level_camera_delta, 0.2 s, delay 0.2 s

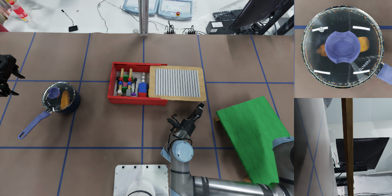R 297 705 225, 61 0 79, 6 -100 -5, 20. L -551 550 266, 0 100 0, 0 0 -100, 76. Camera 788, 1 93 36, 100 -1 0

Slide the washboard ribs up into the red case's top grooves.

R500500496500500501501 L500500500500500500501
